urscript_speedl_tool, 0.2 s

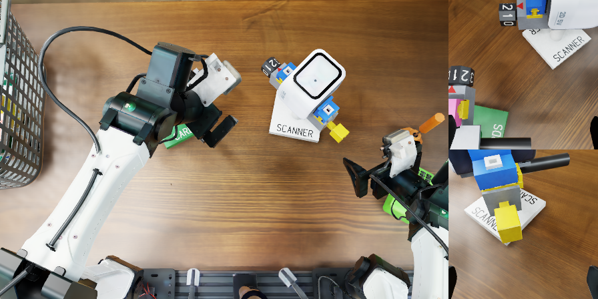R 298 776 239, -42 51 75, 89 4 46, 102. L -26 674 311, 47 77 43, 63 4 -77, 102. Camera 906, -1 95 30, 100 1 0

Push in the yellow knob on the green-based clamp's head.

speedl(in_tool([-0.019, 0.012, -0.028, -0.18, -0.10, 0.15]), a=5) # right
rq_move(0) # right
speedl(in_tool([-0.062, -0.027, -0.033, -0.04, 0.02, 0.03]), a=5) # left
rq_move(0) # left
